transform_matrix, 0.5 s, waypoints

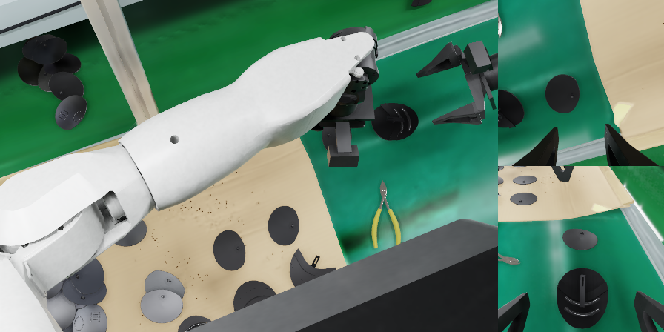R 440 -432 93, 15 87 -46, 98 -18 0, 88. L 451 -241 118, 0 1 -100, 36 93 1, 38. Camera 150 30 989, 31 -13 -94, -38 -92 0
right matrix: 0.082 0.985 0.155 0.440 0.458 -0.175 0.872 -0.432 0.885 0.000 -0.465 0.093; gripper: 0.088
left matrix: -0.933 0.361 0.004 0.451 0.361 0.933 0.009 -0.241 0.000 0.010 -1.000 0.118; gripper: 0.038

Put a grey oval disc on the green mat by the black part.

done
